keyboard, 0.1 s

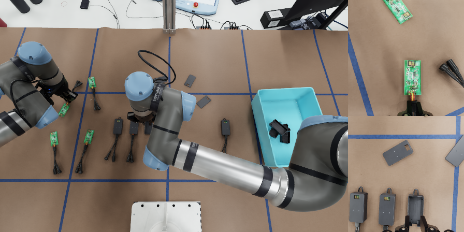R -105 728 237, -7 100 -1, 100 7 3, 23. L -481 779 364, -17 98 -5, -93 -14 34, 13. Camera 796, 1 94 34, 100 -1 0

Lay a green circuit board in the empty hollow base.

R> f4 w8 k1 q3 j4 x23 L> a1 r2 x13
